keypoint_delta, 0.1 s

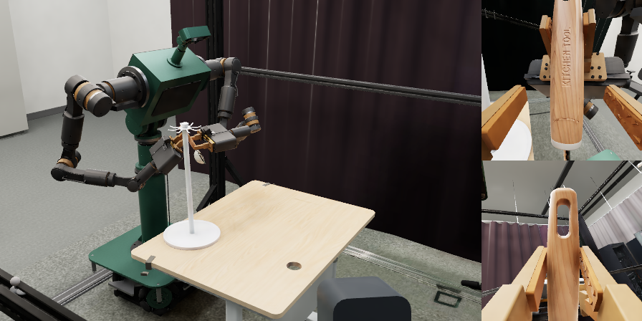R -206 516 1688, 72 -69 9, 38 28 -88, 22. L -180 555 1712, -85 5 -53, -52 -22 82, 58. Camera 857, 0 34 94, 100 0 0

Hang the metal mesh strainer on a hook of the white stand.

R493484497516521498500506536 L507490501493497512507503489
